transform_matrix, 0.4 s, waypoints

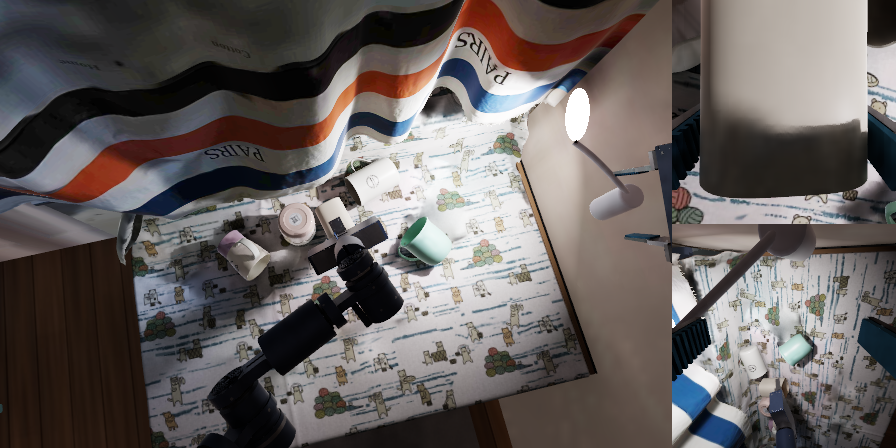R 380 -393 416, 29 0 -96, -96 1 -29, 91. L 507 11 51, 37 -4 -93, 24 -96 13, 70. Camera 298 76 1028, 24 -5 -97, -22 -98 0
right matrix: -0.008 -0.958 0.288 0.380 -1.000 0.009 0.002 -0.393 -0.005 -0.288 -0.958 0.416; gripper: 0.091
left matrix: 0.895 0.244 0.373 0.507 0.276 -0.960 -0.036 0.011 0.349 0.135 -0.927 0.051; gripper: 0.070

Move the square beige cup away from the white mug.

right matrix: -0.008 -0.958 0.288 0.378 -1.000 0.009 0.002 -0.393 -0.004 -0.288 -0.958 0.415
left matrix: 0.929 -0.151 0.338 0.374 -0.101 -0.982 -0.162 0.067 0.356 0.116 -0.927 0.050; gripper: 0.029
